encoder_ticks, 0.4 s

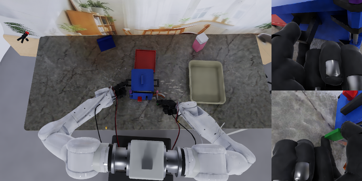R joints -86 -43 48 -102 66 38 -14, 348 -87 42, 38 92 -11, 1 11 99, 31, tips -13 -121 213, -3 -157 201, -25 -123 111, 3 -113 108, 6 -116 93. L joints 67 -43 -34 -99 -108 15 44, 466 119 83, 88 -47 2, 0 -3 -100, 9, tips 24 145 192, 31 157 180, -4 137 98, 19 125 96, 23 129 78. Camera -14 32 1277, 34 2 -94, 4 -100 0
1071,1555,2598,892,2793,2484,1888,31,-13,-121,213,-3,-157,201,-25,-123,111,3,-113,108,6,-116,93,2810,1556,1658,927,824,2223,2553,9,24,145,192,31,157,180,-4,137,98,19,125,96,23,129,78

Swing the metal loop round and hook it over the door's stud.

958,1465,2642,813,2866,2400,1635,0,-13,-121,213,-3,-157,201,-25,-123,111,3,-113,108,6,-116,93,2810,1556,1658,927,824,2223,2553,0,24,145,192,31,157,180,-4,137,98,19,125,96,23,129,78
